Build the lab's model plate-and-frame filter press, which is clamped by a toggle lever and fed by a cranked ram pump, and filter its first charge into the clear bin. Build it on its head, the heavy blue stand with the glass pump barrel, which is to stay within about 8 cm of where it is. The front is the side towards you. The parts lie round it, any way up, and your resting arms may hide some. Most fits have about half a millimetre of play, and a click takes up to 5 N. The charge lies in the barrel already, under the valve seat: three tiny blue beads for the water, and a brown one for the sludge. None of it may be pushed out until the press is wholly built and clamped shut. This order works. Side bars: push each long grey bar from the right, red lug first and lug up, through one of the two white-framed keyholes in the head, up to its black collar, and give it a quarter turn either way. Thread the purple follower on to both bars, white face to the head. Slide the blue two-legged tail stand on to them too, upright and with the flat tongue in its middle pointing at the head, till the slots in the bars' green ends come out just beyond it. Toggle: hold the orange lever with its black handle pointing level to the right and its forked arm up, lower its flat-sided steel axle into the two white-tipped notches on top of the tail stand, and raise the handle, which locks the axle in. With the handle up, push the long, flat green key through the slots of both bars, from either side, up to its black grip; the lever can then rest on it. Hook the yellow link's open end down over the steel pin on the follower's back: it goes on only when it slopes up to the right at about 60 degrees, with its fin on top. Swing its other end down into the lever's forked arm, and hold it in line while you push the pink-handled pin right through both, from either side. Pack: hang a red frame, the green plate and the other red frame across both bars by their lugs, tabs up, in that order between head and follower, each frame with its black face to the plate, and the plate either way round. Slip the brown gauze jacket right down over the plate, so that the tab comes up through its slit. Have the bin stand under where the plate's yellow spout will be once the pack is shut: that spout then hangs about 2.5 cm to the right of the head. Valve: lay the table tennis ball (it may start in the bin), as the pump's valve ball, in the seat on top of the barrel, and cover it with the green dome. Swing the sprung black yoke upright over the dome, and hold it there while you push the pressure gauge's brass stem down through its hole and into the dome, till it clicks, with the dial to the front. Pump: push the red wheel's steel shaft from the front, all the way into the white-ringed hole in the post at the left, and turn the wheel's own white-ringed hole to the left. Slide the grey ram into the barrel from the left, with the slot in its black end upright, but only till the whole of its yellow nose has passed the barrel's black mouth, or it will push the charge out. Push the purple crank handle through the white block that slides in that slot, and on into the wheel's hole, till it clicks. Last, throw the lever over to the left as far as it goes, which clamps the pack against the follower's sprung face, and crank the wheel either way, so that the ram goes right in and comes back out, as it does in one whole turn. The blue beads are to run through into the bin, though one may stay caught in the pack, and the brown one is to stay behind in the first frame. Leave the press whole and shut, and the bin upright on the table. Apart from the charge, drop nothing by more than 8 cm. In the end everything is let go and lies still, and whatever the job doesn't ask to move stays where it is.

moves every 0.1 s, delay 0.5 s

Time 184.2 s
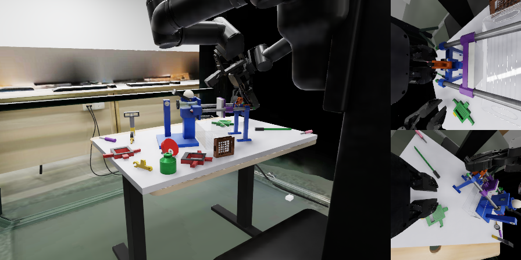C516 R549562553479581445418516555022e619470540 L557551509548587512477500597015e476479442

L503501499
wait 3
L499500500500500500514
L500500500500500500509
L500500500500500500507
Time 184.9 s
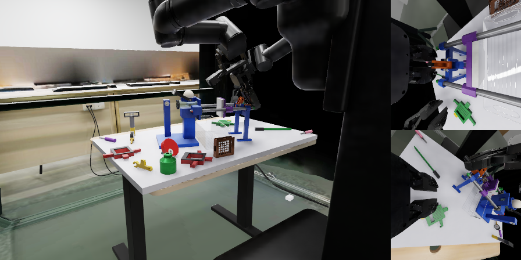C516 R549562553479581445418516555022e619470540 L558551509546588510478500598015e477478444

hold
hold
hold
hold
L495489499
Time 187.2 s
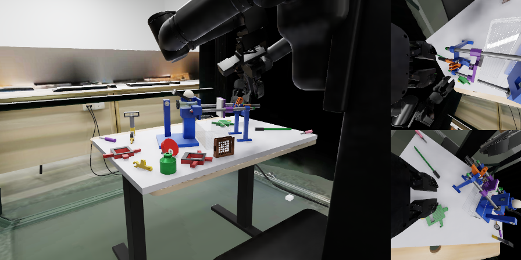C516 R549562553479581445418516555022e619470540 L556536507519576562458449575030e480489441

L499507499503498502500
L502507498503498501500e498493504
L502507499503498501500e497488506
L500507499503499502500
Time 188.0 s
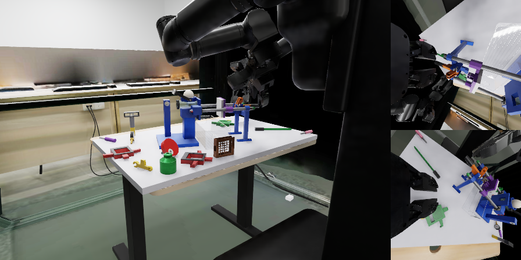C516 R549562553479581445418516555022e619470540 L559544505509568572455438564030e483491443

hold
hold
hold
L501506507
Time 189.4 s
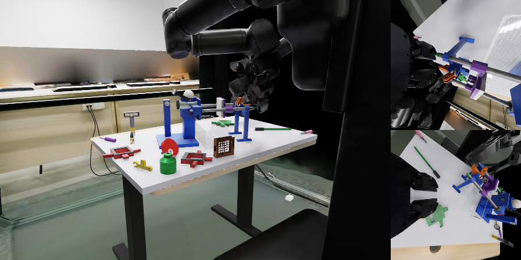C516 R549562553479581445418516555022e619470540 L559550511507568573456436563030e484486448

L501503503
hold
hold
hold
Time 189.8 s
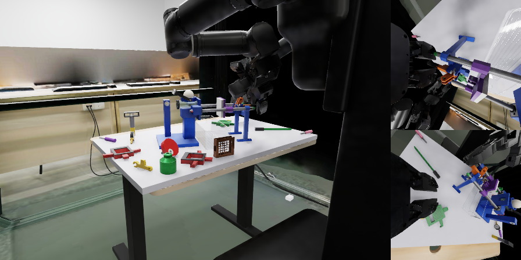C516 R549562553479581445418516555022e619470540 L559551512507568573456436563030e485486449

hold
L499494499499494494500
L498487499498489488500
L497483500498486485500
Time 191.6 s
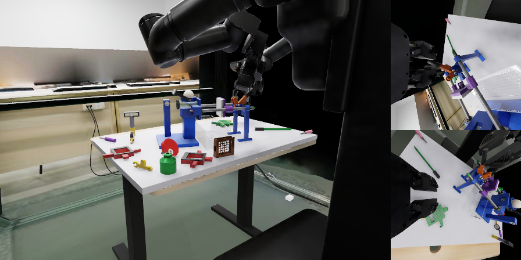C516 R549562553479581445418516555022e619470540 L550535511508568573406480529030e474492428

L490500497500495495500
L492501498500496496500
L493502497499497496500
L490502498499496496500
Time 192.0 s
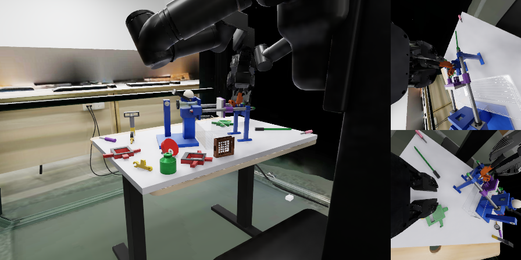C516 R549562553479581445418516555022e619470540 L541532510508568573401499512030e470493416

L493501498500497496500
L494501498500497497500
L494501498500497497500
L494501499499497497500
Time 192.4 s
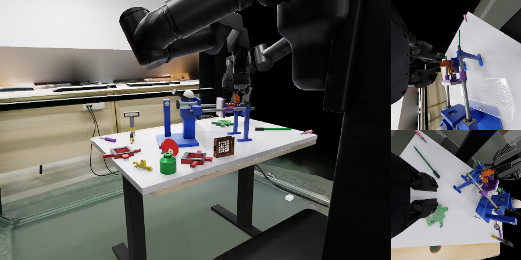C516 R549562553479581445418516555022e619470540 L537532509508568573400507504030e468492409

L494501498499497497500
L496500499
L498501499
hold
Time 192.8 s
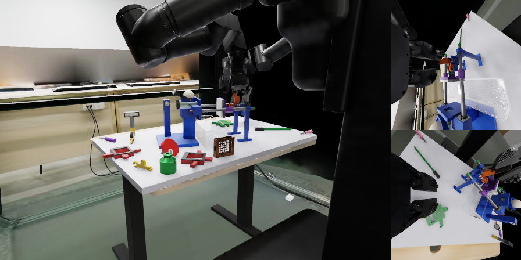C516 R549562553479581445418516555022e619470540 L534533509508568573401512500030e468492405

hold
R502500498502492502507 L499492492
R505501495504485504507 L498484483
R506502494504483504506 L497480480
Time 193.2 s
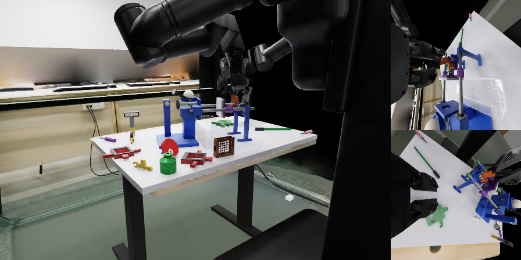C516 R549562553479581445418516555022e619470540 L533533508508568573401515497030e468492403

R507502494504483504500 L496479481
R507502494505482504500 L496486489
R507502494505482504500 L498494497
R507501494505482504500 L499498500
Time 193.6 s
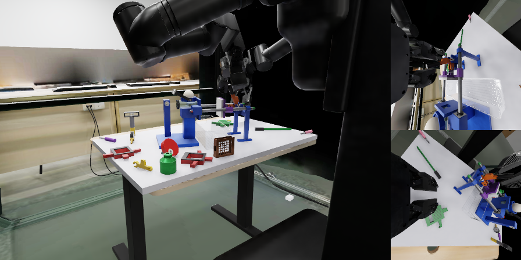C516 R550562553482582446412512547027e618470540 L533531505509569572401516497030e467490401

R507502495505483505500
R506501495505483505500
R506500495505482505500
R505500495505482505500
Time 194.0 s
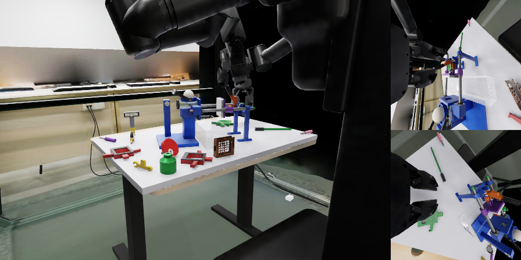C516 R552563550490584447404505527029e616471540 L532526500509568573401515497030e465487396

R505500495505483505500
R505500495505483505500
R505499494505482505500
R505499493504482504500
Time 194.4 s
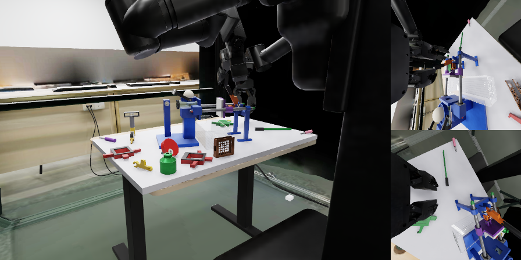C516 R555564548497588452400498501029e615471539 L532526500508568573401515497030e465486396

R503498493504482505500
R502499493505482505500
R502498493505482506500
R503498492504482506500
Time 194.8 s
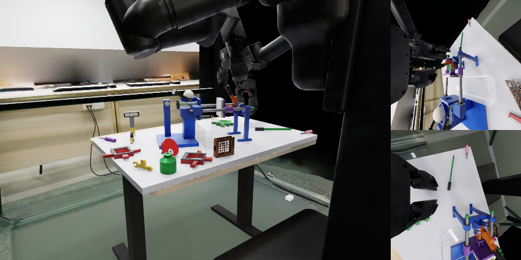C516 R558565546503591459403492476029e614470539 L532526500508568573401515497030e465486396

R503497492504482505500
R502498492504482505500
R502498492504482506500
R503498492504482506500
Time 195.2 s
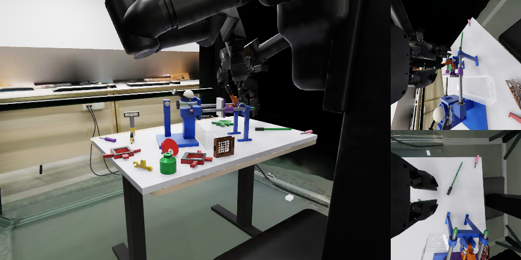C516 R561565544507594467413489451029e614467540 L532526500508568573401515497030e465486396

R503498490504482505500
R503499489504482505500
R504500490504482505500
R504499490503482505500e511494501
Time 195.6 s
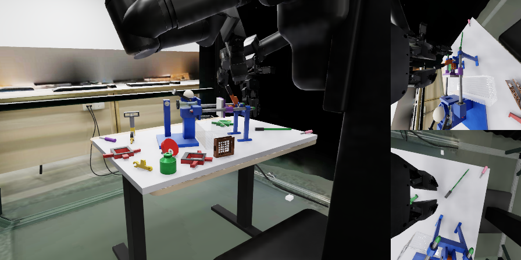C516 R563566542508597475429488430029e617465540 L532526500508568573401515497030e465486396

R503499489503482505500e510493501
R504499491505481505500
R505500491505482505500
R502499492502489503500
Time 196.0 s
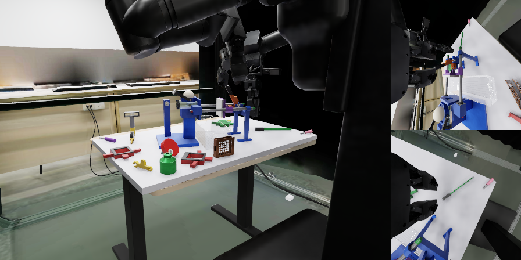C516 R566566540507599485450490414029e622464541 L532526500508568573401515497030e465486396

R502499492501490502500
R503500495503489503500e507493500 Le502505499
R504500493502489503500e508492500 Le502505499
R504500495503488503500 L501502499
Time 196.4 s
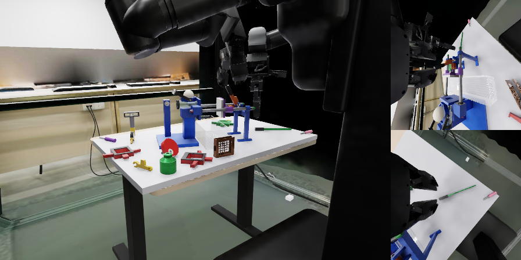C516 R568566538503600493474494404029e627463541 L532526500508568573401515497030e465486396

R504500495503488503500 L501502499
R504500493503488503500 L501502500
R502499495501493502500
R500499496
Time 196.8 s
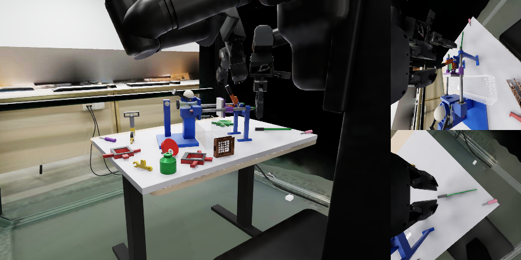C516 R569566535500600496490496401029e630462541 L531525500508568573401515497030e465487396

hold
hold
hold
hold
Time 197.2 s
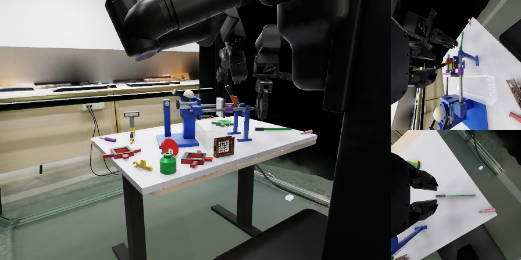C516 R571566534497600500505500400029e634461541 L531525500508568573401515497030e466487396

hold
R498511500
R497520500501499499500
R499523498
R500517499
R501514500
R501513500
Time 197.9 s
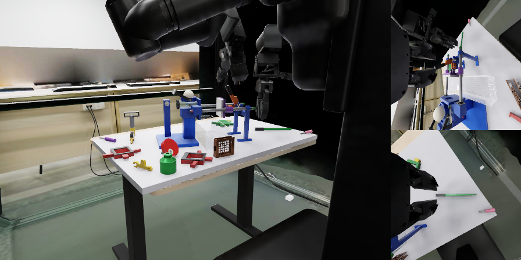C516 R570567534496600500506500400029e634462541 L532526500508568573401515497030e466488396

R503512499
R503510499
R502509499
R502509500e495500500
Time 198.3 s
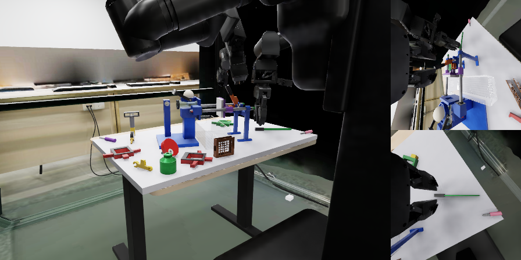C516 R569573534496600501507501400029e631465541 L532526500508568573401515497030e466488396

R502507500e495499500
R502505501
R501504501
R501504501500500499470
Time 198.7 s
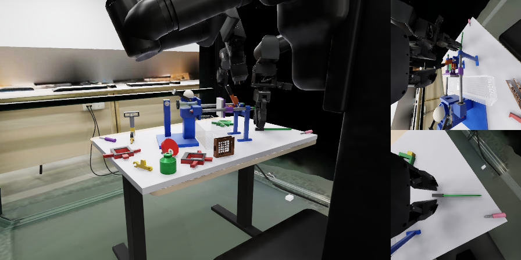C516 R569577534496600501507501400029e630467541 L532526500508568573401515497030e466488396

R502503501500500499470
R502502500500500499478
R503501501500500499489
R502500501500500500489
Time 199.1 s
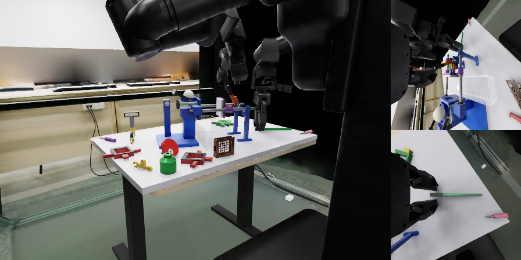C516 R569579533496600501507501400029e629467541 L532526500508568573401515497030e466488396

R502500501500500500489
R502500501
hold
hold
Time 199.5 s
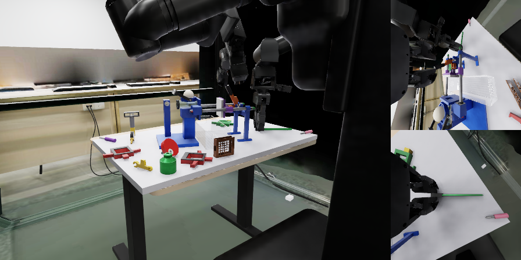C516 R569579533497600500507500400012e629467541 L532526500508568573401515497030e466488396

hold
hold
R499488502499503501490 L495504494495497503500
R496475504497506502490 L491508488489493505500
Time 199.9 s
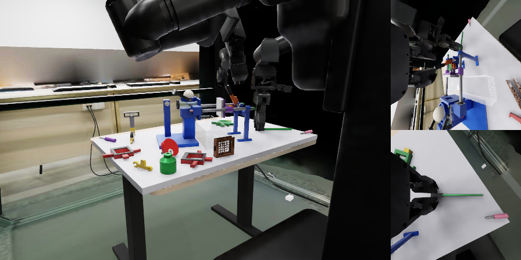C516 R569579534497600500507500400012e630466541 L532526500508568573401515497030e466488397

R488475512494510505490 L491509487486492505500
R482482516491514508490 L491509488486492505500
R483487519491516508490 L490508488487492506500
R484488518491516508490 L490508487487492505500
R483488517490516508490 L495505493492495503500
R484489517490517508490 L498501499497498501500
R484489517490516508490 Le495488503
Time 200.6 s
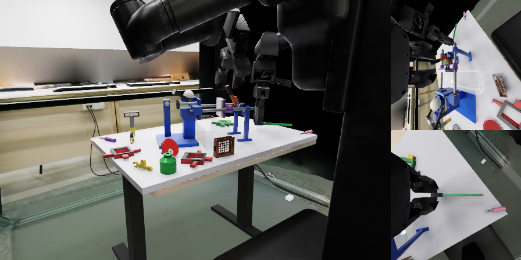C516 R567572535492599493498493400012e632464541 L528529495497579561401508486030e466489403

R485489517490516507490e503498500 Le494486501
R485489517490516507490 L498499500
R486490519491516507490
R486490518490516507490
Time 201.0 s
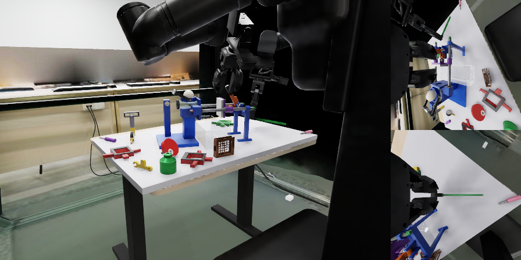C516 R560567541479596482477477405012e636463541 L525532491488586549403500477030e467490410

R486490517490516507490 Le496490500
R485490517490516508490 Le495488500
R485490517490516508490
R486490517490517507490
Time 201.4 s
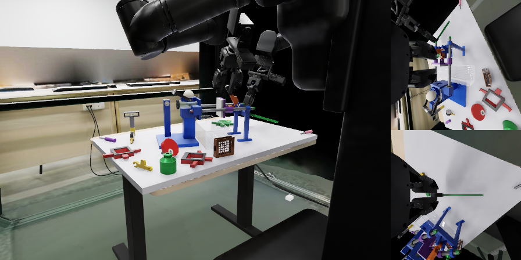C516 R553562546464589474461460417012e638463541 L525532492487587548403499476030e466487411

R486490517490516507490
R487491518490516507490
R487490518490516507490 Le497491500
R493495511494509504490 Le496490500
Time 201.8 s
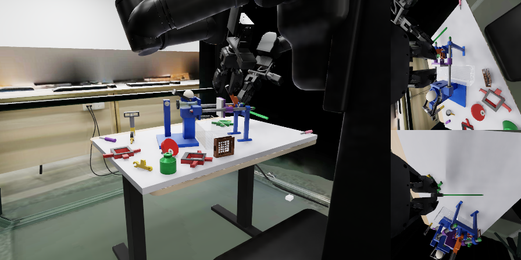C516 R547557552448580471450444434012e639465540 L525532492488587548403499476030e465484411

R494497510495508503490
R491495509494510504490
R492495510494510504490
R497498506497506502490
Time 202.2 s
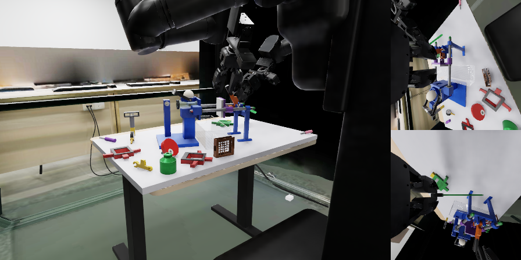C516 R541552558434570472444429456012e640468540 L525532492488587548403500476030e465484412

R497499506497505502490 Le497492500
R496497505497505502490e499498500 Le497491500
R496498505497505502490e499498501
R497498504498504502490
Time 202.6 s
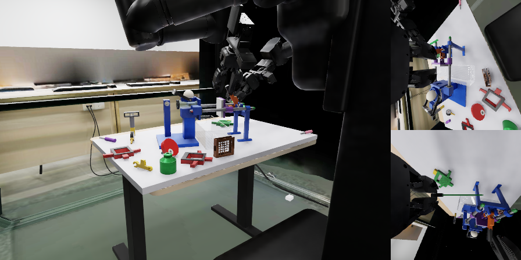C516 R537550561426563476444423470012e640470539 L525532492487587548403499476030e464481412

R497498503497503502490
R496498503497504502490
R497499504497504501490
R499500502498502501490 Le498493500
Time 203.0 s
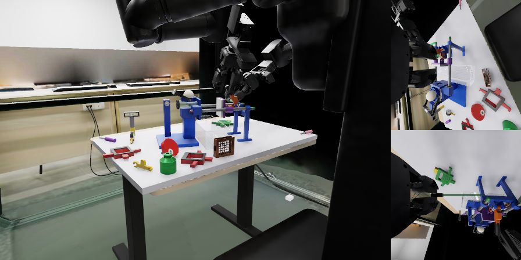C516 R536548564423560479444420478012e641470539 L525532492488587548403499476030e464479412

Le498493500
hold
hold
hold
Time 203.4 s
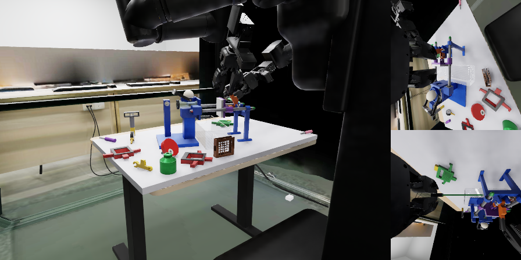C516 R534547565420556481446418484012e641470539 L525532491487587548403499476030e463479412

L499510505
L498517510
L497520510499501500500
L498517507
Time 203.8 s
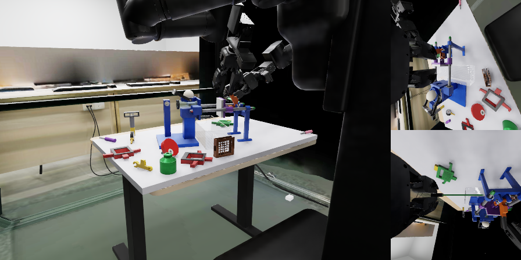C516 R534547566419556481446417486012e641470539 L525532491487587548403499476030e463478413

L498514506
L500511504
L500509503
L500508503
L500507503
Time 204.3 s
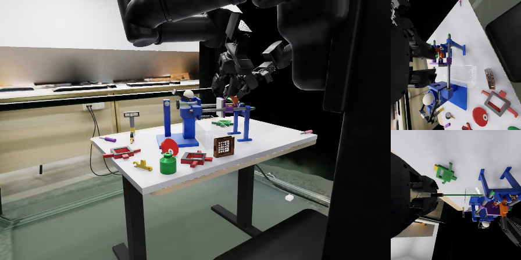C516 R534547566419556481446417486012e641471539 L524537495488586549403500477030e464479413

L500507503
L500507502
L500507502
L500504501499500499470
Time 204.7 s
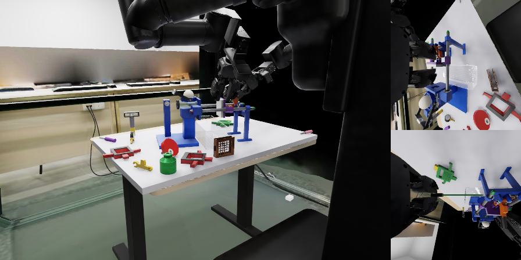C516 R534547566419556481446417486012e641471539 L523541497488587549403500477030e464481414

L500502500500500500470
L500501500500500500478
L499501500500500500488
L499501500500500500488
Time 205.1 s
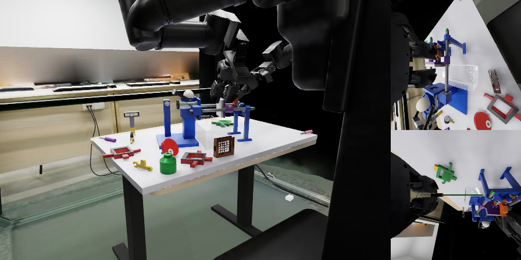C516 R534547566419556481446417486012e641471539 L523543498488587549403499477030e465481415

L499501501500500500488
hold
hold
hold
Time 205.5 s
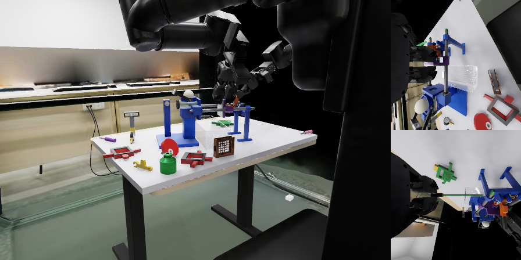C516 R534547566419556481446417486012e641471539 L524544498489587548403500477013e465482415

hold
R500500500499501506490
R500500499497501513490
R503503499496501515490
R503504500496500514490
R502503499496500515490
R502503500496501515490
R503504498496501515490
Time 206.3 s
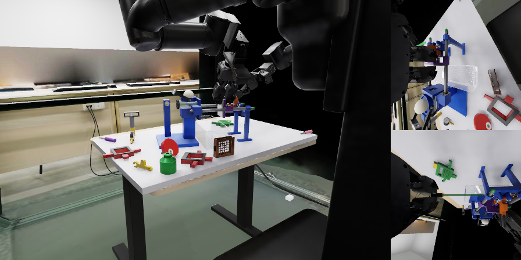C516 R533546565415550480452413487012e641472539 L524544498489587548403500477013e465482415

R502503497496501515490
R503504497496500514490
R503504497497500514490
R502504499498501508490
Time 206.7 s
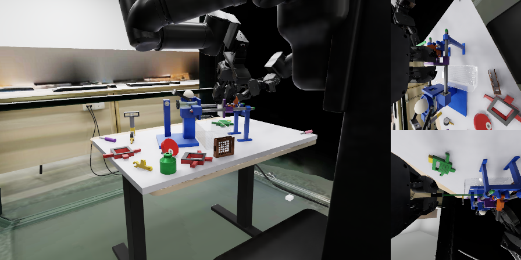C516 R533546564407528478473404492012e639478537 L524544498489587548403500477013e465482415

R502506500
R502502502
hold
hold
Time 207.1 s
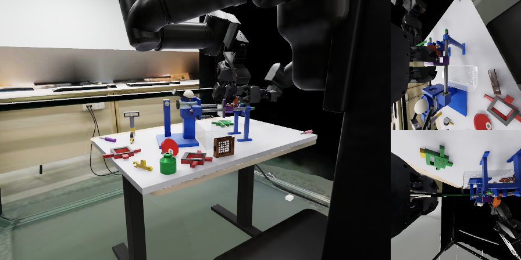C516 R534546563403504477496400498012e634486535 L524544498489587548403500477013e465482415

hold
hold
R501501499500501500490
R502503497501502500490
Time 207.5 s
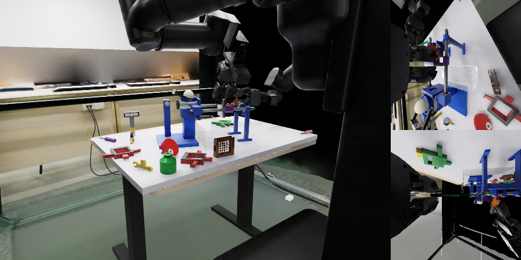C516 R534547562403500477500400500012e632489534 L524544498489587548403500477013e465482415

R501503496
R499500496
R498499499
hold
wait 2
